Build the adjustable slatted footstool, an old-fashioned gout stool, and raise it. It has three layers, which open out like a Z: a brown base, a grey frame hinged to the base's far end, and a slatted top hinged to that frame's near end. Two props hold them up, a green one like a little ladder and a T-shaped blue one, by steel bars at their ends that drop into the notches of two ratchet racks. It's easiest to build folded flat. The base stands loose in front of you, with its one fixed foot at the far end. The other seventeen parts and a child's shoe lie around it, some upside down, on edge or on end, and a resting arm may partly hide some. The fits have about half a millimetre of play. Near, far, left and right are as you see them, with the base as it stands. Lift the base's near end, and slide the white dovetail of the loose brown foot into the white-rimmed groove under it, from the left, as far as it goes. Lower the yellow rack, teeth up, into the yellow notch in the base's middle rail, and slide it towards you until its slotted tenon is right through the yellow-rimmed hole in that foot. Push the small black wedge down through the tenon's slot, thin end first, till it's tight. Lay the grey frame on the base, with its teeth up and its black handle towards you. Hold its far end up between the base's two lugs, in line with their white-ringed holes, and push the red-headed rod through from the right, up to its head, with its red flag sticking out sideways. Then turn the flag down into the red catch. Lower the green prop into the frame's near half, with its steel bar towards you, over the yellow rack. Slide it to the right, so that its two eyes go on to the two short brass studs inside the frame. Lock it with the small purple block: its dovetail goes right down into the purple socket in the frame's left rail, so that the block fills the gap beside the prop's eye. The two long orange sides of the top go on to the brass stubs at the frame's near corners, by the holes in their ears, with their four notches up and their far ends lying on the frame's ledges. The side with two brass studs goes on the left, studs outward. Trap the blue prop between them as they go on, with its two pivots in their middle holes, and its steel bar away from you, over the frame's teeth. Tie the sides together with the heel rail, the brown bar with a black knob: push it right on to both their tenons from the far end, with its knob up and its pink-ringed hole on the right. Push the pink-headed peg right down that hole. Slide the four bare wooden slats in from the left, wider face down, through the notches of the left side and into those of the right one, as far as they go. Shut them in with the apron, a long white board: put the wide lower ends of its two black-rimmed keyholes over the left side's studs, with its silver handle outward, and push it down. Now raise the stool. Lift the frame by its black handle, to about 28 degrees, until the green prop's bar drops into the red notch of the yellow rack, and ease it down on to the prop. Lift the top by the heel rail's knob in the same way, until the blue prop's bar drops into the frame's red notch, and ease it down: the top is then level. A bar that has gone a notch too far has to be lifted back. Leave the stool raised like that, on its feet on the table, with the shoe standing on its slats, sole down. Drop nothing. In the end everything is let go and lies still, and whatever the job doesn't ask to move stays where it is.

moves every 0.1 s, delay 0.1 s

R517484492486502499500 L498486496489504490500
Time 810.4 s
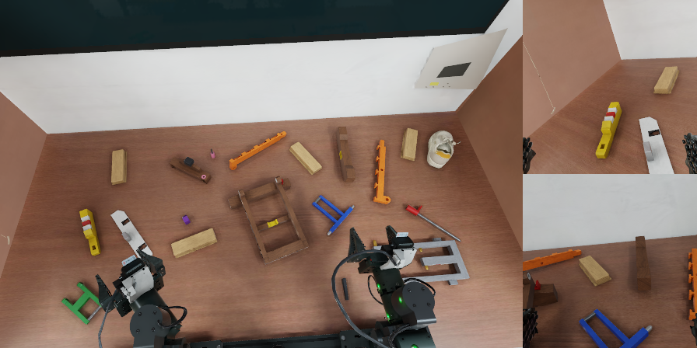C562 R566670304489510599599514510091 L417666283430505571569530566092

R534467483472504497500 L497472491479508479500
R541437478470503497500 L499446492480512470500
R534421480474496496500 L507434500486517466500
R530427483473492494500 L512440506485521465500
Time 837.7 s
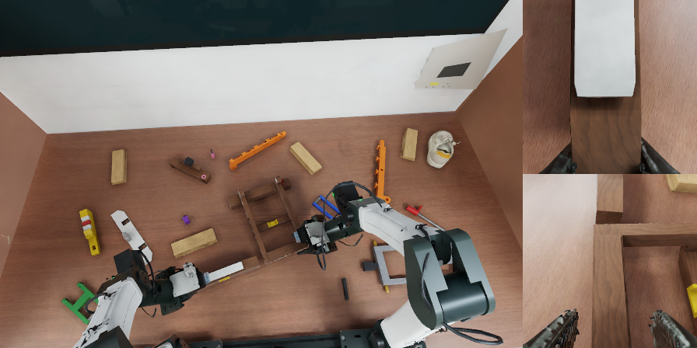C562 R523698300421559483469487594043 L452711274547586518535500406029

hold
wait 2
R497506499500499500500
R493513498500498499500
R491517497499497499500
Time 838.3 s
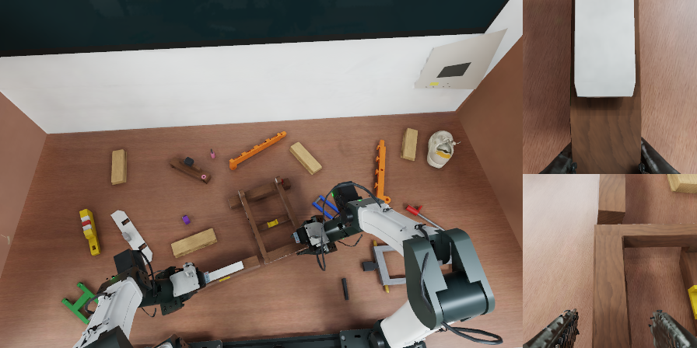C562 R522699300422559482468486593043 L452710274547586518536500407029

R492516497498498498500
R494513499498499498500
R497508500
R498507501
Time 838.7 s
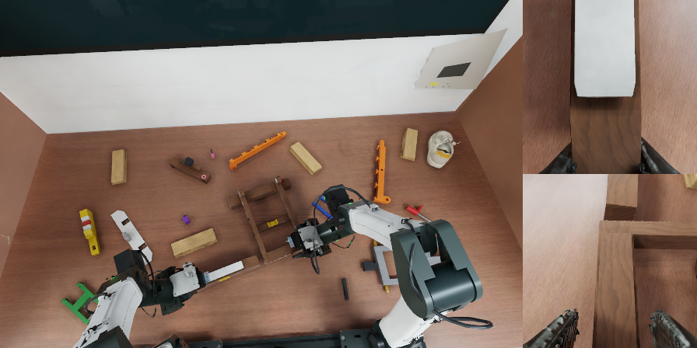C562 R519704298423560478464487592043 L452710274547586518536500407029

R497507501499501499500
R496508500498500499500
R496509499497500498500
R496509500
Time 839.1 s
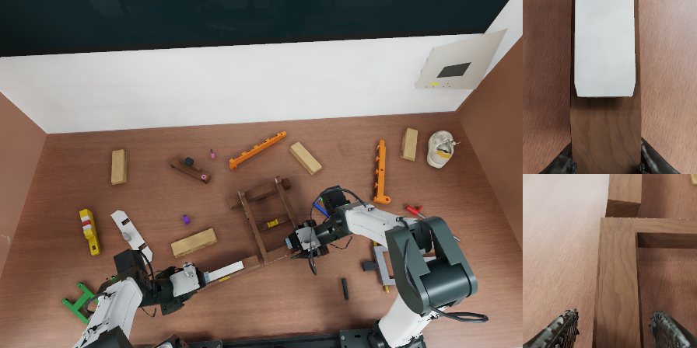C562 R518706298424561477463489592043 L452710274547586518536500407029

R498505502
R499502502
R500501502
R500501502
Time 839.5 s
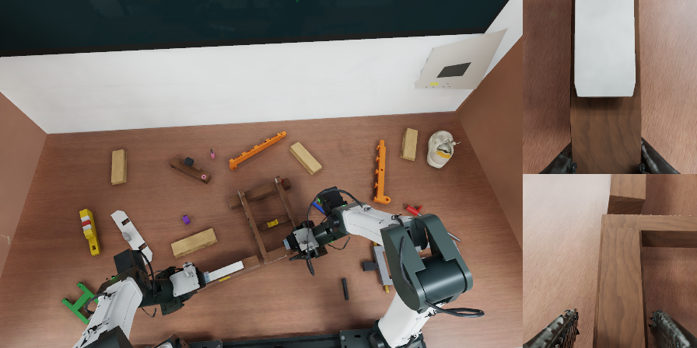C562 R518707298424561477463489592043 L452710274547586518536500407029

R500501502
R500501502
R500501502
hold
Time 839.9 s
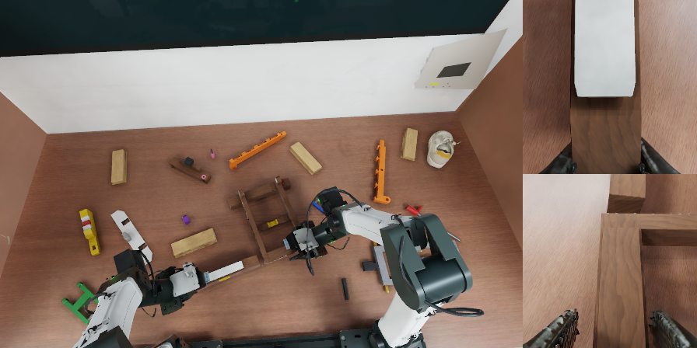C562 R518707298424561477463489592043 L452710274547586518536500407029

hold
hold
R500501502500500500460
R500500501500500500460
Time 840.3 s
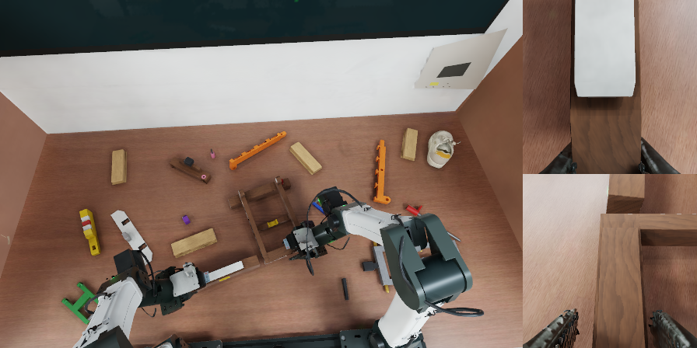C562 R517707298424561478464489592028 L452710274547586518536500407029

R501501500500500499473
R501501500499500499473
R501501500499500499473
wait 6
R500495502497500499490
R500490503495500498490
R499486504493500497490
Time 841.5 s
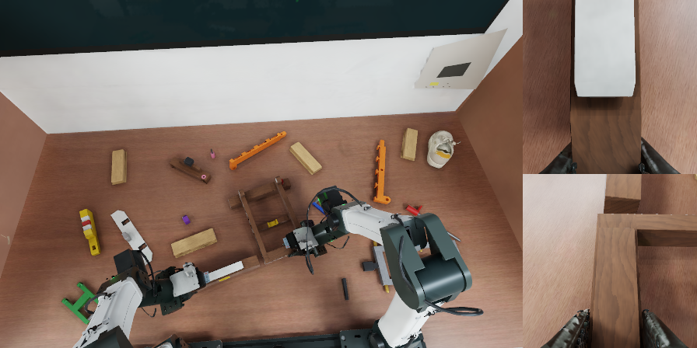C562 R517706299425561476463491593028 L452711274547586518536500407029

R499485504493500497490
R499484504492500497490
R499484503492500497490
R499489502495500498490
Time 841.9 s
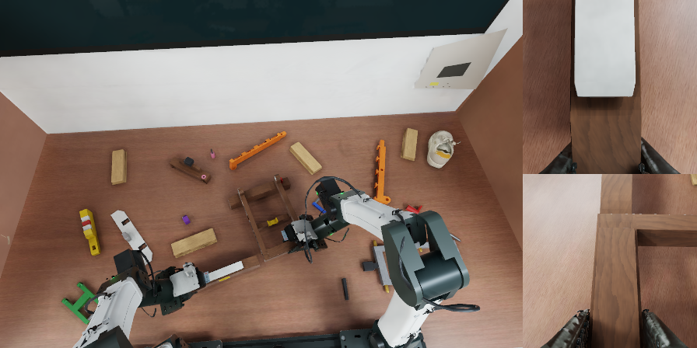C562 R517701300427561470463501593028 L452711274547586518536500407029

R499494501
R500497500
R500497500
R500497500
R500497500
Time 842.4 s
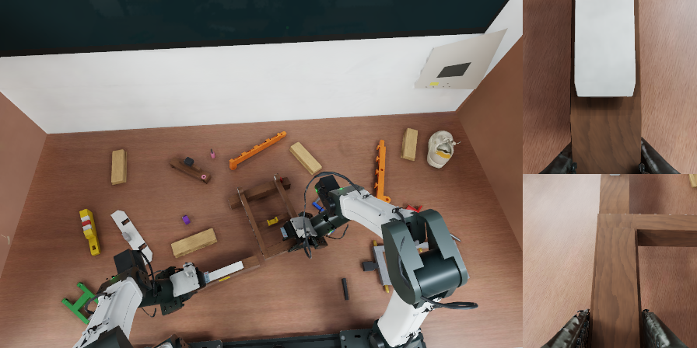C562 R517700300427561469463503593028 L452711274547586518536500407029

R500497500
R500498500
hold
hold
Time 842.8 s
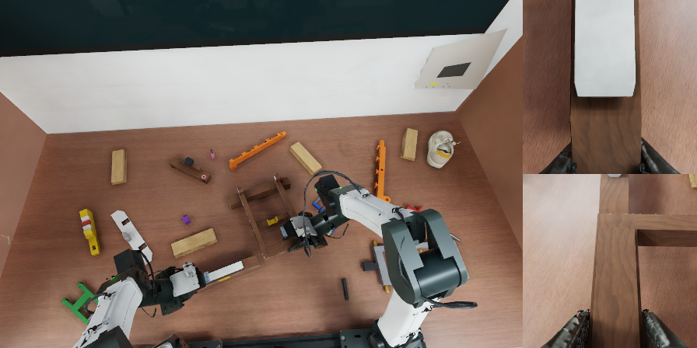C562 R517700300427561469463504593028 L452711274547586518536500407029

L507503501497498501490
L513506502494496502490
L518505504494496501490
L519503505496495500490
L518500507498496500490
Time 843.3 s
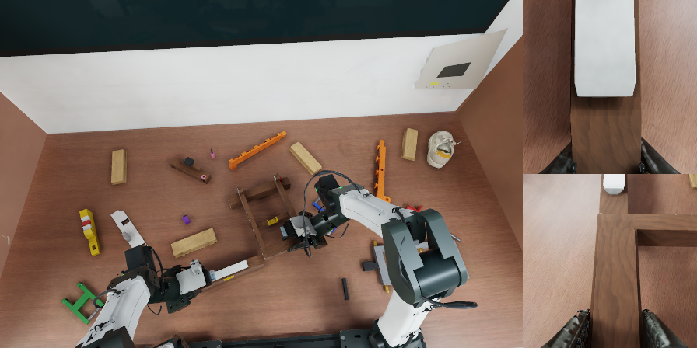C562 R517700300427561469463504593028 L456712275546588515537497407029

L516499506499497500490
L514498506
L508498505
L507498505
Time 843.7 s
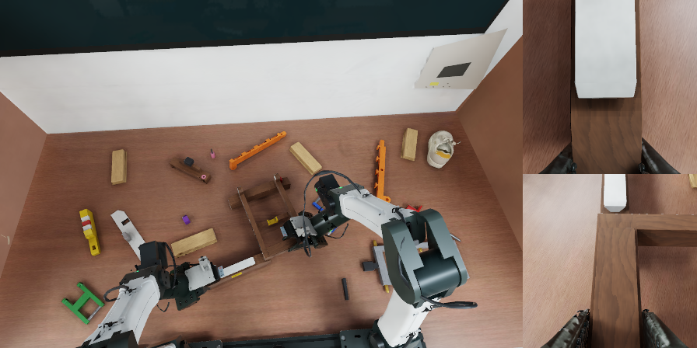C562 R517700300427561469463504593028 L461713277546588514539494408028

L507498506
L509497506
L509497506
L508497506
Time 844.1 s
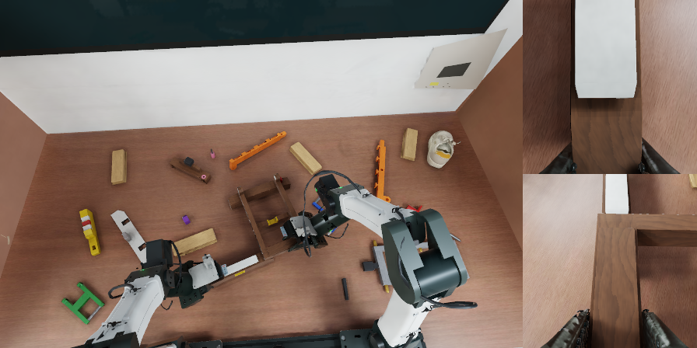C562 R517700300427561469463504593028 L463713278546588514539494408028

L505498505
L503498504
L501498504
L501498503
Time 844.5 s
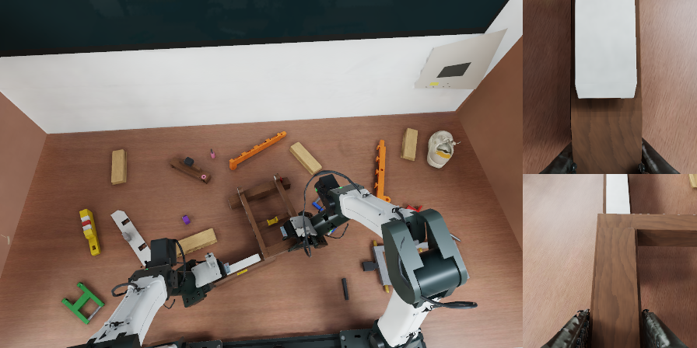C562 R517700300427561469463504593028 L464713278546588514540494408028

L501497503
L501497503
L500498503
L500499502
